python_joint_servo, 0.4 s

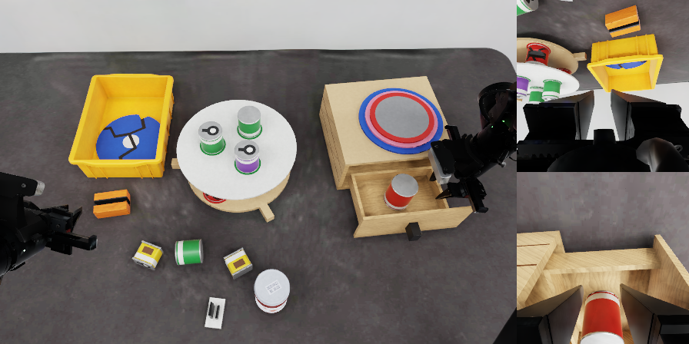R joints -12 114 87 -63 -13 -103, 371 -347 57, 0 23 -97, -100 -2 -1, 36. L joints -1 46 47 -45 9 9, 259 273 203, 69 -17 -70, 24 97 0, 16. Camera 6 -3 734, 51 0 -86, -1 -100 -1
right.servo_j([-0.216, 1.994, 1.518, -1.104, -0.235, -1.803])
right.gripper.move(0.036)
left.servo_j([-0.009, 0.808, 0.815, -0.777, 0.162, 0.156])
left.gripper.move(0.016)

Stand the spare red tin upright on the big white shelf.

right.servo_j([-0.107, 1.950, 1.435, -1.046, -0.259, -1.641])
left.servo_j([-0.004, 0.806, 0.819, -0.792, 0.185, 0.171])
